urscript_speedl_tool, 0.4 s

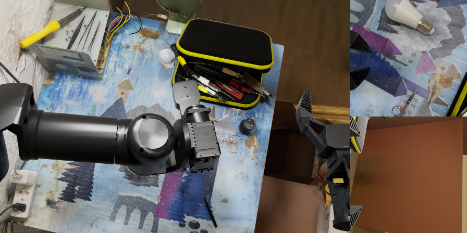R 305 745 256, 0 22 98, 100 -2 0, 94. L 34 897 125, -3 100 -8, 98 4 17, 21. Camera 1000, 0 97 25, 100 0 0

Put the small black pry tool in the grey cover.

speedl(in_tool([0.000, 0.000, 0.000, 0.00, 0.00, 0.00]), a=5) # right
rq_move(0) # right
speedl(in_tool([-0.201, 0.067, 0.094, -0.10, 0.21, -0.47]), a=5) # left
rq_move(193) # left
